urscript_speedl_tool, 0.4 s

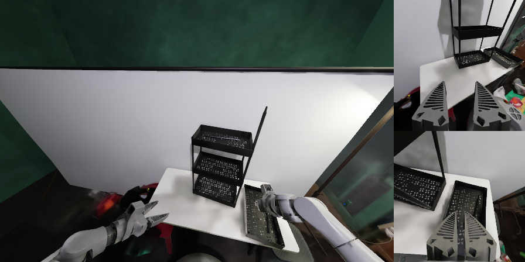R 400 747 383, 14 87 47, 99 -11 -9, 20. L -195 680 321, 50 59 63, 78 0 -63, 89. Base. Camera 884, 0 49 87, 100 -1 0

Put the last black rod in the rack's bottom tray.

speedl(in_tool([-0.050, 0.158, 0.136, -0.07, -0.26, 0.66]), a=5) # right
rq_move(210) # right
speedl(in_tool([0.000, 0.000, 0.000, 0.00, 0.00, 0.00]), a=5) # left
rq_move(63) # left
set_base([0.000, 0.000, 0.000])
